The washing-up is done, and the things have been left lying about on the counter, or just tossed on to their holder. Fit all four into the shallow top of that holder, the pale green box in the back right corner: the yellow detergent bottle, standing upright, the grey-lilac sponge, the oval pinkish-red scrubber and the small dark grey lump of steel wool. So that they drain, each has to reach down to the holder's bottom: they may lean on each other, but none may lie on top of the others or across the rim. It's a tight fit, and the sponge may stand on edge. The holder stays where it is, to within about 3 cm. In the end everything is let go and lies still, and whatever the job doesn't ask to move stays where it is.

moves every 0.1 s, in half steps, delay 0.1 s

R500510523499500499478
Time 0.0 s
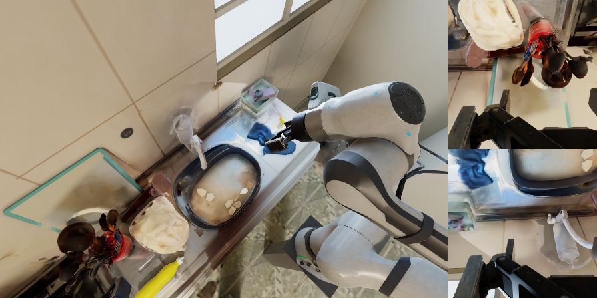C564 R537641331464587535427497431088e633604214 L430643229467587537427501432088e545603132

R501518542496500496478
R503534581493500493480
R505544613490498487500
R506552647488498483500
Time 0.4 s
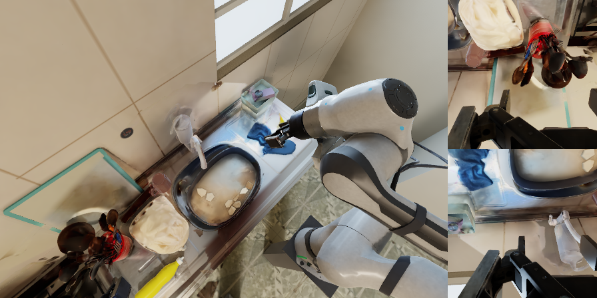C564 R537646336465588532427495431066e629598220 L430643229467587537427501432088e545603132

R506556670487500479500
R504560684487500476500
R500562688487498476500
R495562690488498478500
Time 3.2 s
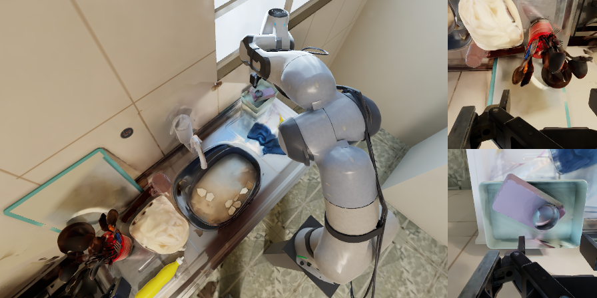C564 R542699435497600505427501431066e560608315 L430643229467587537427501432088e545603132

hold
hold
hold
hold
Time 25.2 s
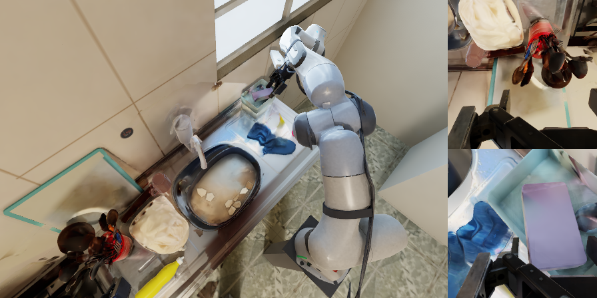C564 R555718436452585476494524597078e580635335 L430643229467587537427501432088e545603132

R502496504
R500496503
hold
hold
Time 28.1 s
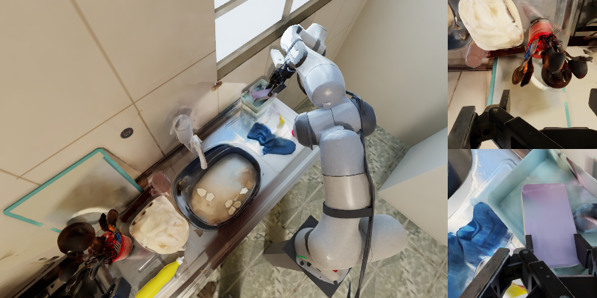C564 R555717437452584476494524597051e580635336 L430643229467587537427501432088e545603132

R501410482
R497406480511486497490
R492414479525470494490
R488438475538454489490
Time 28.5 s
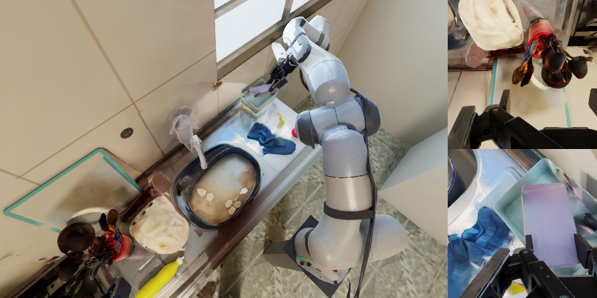C564 R555705438451585479489518598051e579630334 L430643229467587537427501432088e545603132

R482460472546444486490
R480474469551438485490
R478480465551436485490
R481482462551436485490
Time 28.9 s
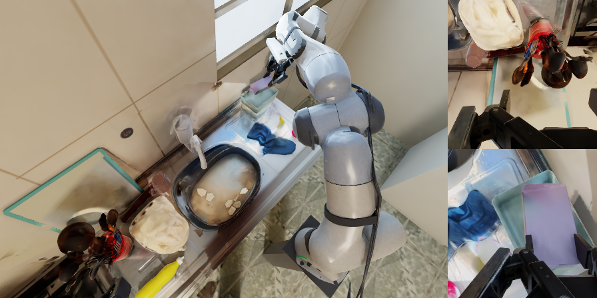C564 R550700440460591490462494592051e574620328 L430643229467587537427501432088e545603132

R485480461551434485490
R486478459552434486490
R486478459552434486490
R484478456552434486490
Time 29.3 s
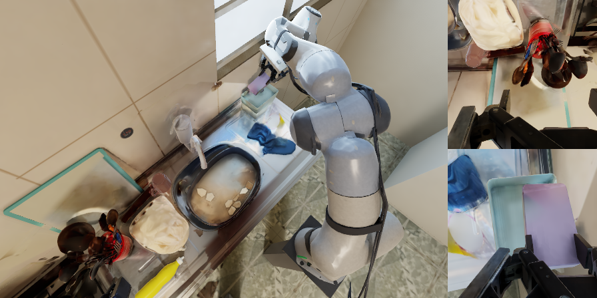C564 R547698441466594503438476574051e569611321 L430643229467587537427501432088e545603132

R482478455552434486490
R478480454551432485490
R478478454551432485490
R476478455551432485490
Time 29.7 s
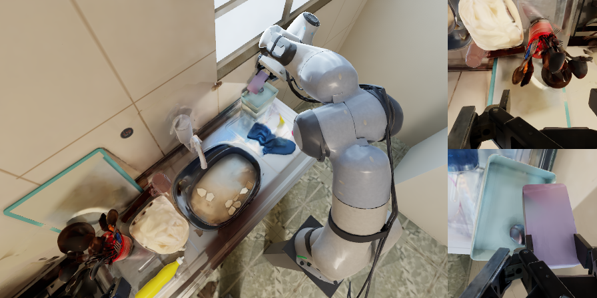C564 R543695442468592520415462537051e568602313 L430643229467587537427501432088e545603132

R475478457552432486490
R474478458552432489490
R474478458554432490490
R477478461554434490490
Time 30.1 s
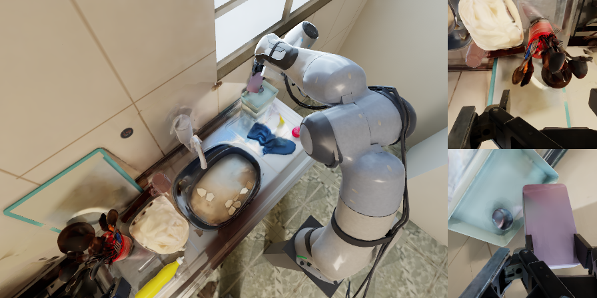C564 R539692441464587534407463496051e570597309 L430643229467587537427501432088e545603132

R479476461554434490490
R478476462552434489490
R477476464552434489490
R478480465549440489490
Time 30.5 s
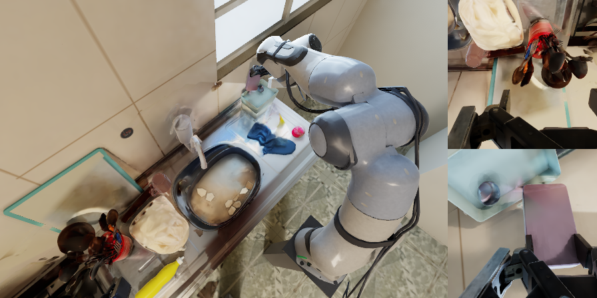C564 R535690441454578543414473457051e573595307 L430643229467587537427501432088e545603132

R478486465545446491490
R480500466538456489490
R480514466531464491490
R485520466522472491490
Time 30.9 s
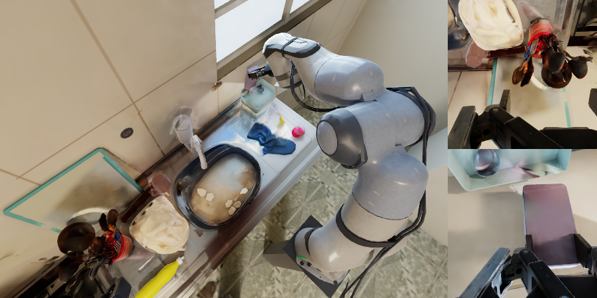C564 R533689441445570547426487434051e576594307 L430643229467587537427501432088e545603132

R488524469517480491490
R492520473511486494490
R494514475507492496490
R494510475504494496490
